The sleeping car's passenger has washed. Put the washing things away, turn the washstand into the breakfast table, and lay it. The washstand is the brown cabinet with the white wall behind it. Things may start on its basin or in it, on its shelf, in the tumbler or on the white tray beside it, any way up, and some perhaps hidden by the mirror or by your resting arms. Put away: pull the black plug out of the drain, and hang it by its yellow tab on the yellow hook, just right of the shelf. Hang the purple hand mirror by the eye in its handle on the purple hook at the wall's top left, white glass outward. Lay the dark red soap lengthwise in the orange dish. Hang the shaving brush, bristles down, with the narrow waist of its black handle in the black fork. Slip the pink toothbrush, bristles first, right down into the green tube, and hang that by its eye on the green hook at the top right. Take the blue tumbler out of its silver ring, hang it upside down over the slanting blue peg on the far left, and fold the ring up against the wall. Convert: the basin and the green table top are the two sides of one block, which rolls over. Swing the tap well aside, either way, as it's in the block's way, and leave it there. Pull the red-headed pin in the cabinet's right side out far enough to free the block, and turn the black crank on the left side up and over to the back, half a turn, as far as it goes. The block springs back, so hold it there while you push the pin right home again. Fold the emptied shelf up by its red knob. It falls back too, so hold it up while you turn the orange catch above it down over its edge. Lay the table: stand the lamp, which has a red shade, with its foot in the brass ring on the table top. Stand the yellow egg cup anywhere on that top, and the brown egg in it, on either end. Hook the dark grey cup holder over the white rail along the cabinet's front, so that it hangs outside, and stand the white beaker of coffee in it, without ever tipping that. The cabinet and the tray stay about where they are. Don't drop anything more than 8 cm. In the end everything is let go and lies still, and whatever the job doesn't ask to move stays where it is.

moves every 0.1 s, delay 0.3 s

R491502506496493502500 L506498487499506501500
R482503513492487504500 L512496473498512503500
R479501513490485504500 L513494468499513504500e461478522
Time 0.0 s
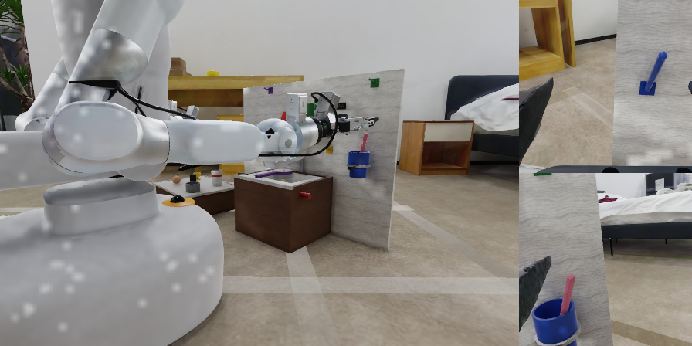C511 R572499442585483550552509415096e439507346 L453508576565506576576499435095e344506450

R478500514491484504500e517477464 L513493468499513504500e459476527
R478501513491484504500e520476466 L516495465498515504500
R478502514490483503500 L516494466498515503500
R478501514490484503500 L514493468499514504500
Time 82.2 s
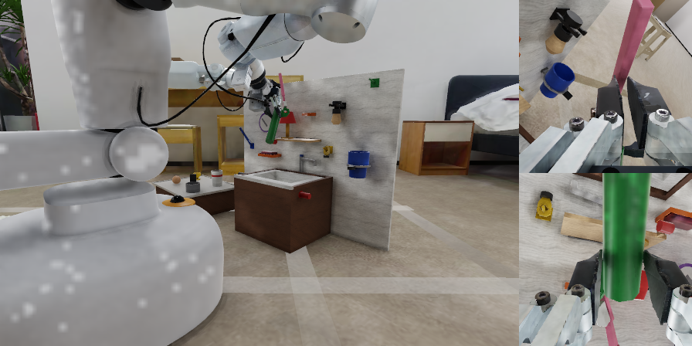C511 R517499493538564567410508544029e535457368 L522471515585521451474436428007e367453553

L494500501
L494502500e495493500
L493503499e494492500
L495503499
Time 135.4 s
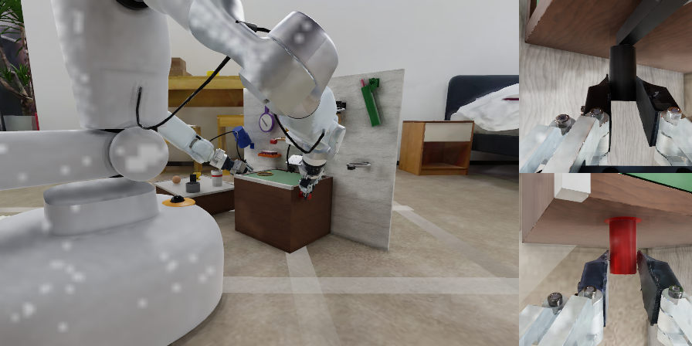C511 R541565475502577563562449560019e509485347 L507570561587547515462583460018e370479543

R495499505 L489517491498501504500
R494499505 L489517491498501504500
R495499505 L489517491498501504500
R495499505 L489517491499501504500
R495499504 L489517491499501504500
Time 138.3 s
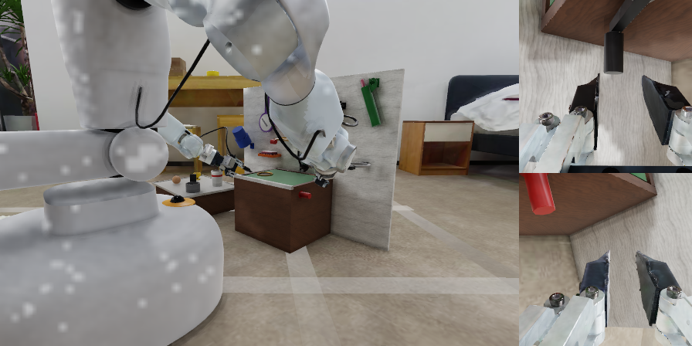C511 R557548466527538588556419518016e500478331 L495565560587547516462583460030e360472544

R521500494516507495495
R522500495516507495500
R522499507512506496500e491530526
R521502519507504498500
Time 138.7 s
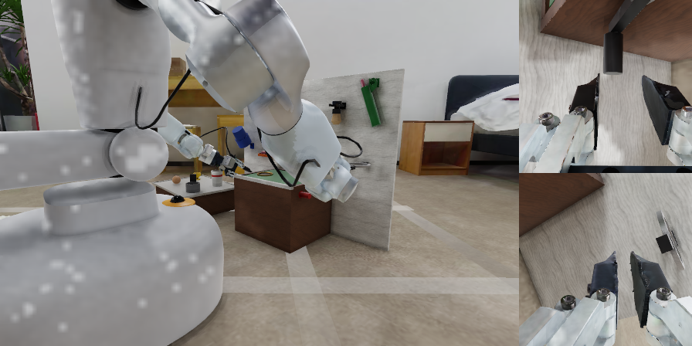C511 R565546464537516591551414495008e495485334 L495565559587547516462583460030e360472544

R518497526504502499500
R515498527
R506488517
R499478507
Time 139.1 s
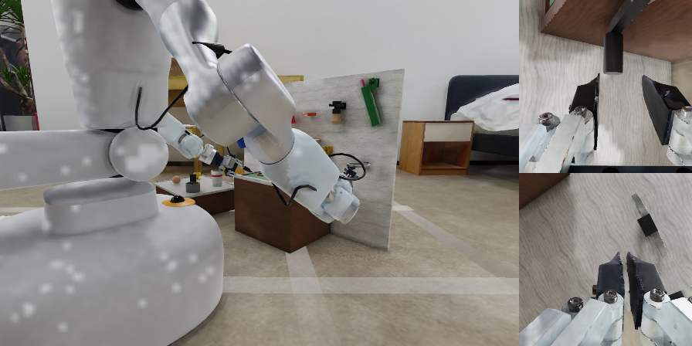C511 R574546469544501590545413479004e493495342 L495565559587547516462583460030e360472544

R498470501
R500468501
R503467504
R505468506
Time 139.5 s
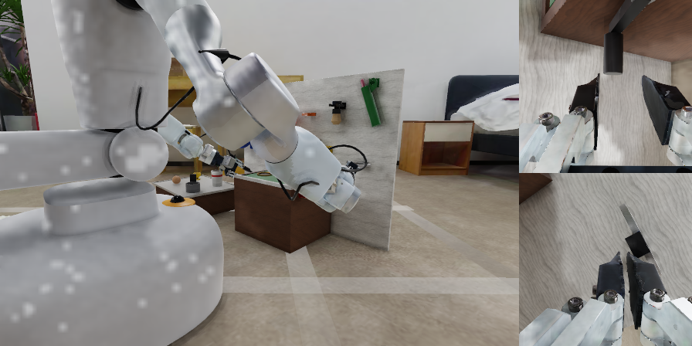C511 R576540473544501590546414479003e494496344 L495565559587547516462583460030e360472544

R507469508
R510469510
R513471513
R515473515
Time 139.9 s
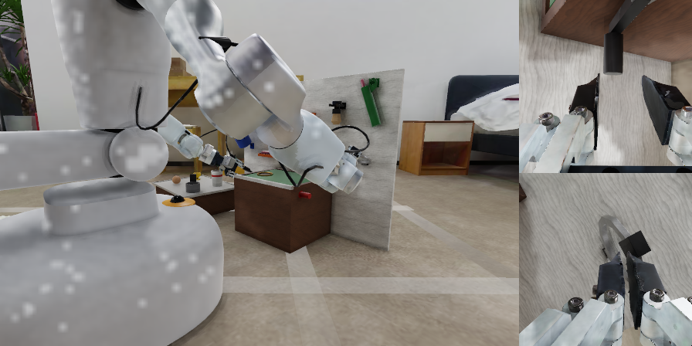C511 R578529475544502590546414479003e497492342 L495565559587547516462583460030e360472544

R516477516
R515481515
R512487512
R510492510
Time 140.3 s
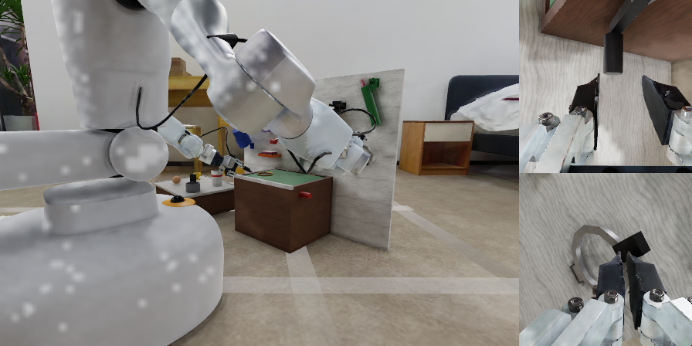C511 R582521480544502590546413479003e500491343 L495565559587547516462583460030e360472544

R509496509
R508497508
R505498505
R503499505
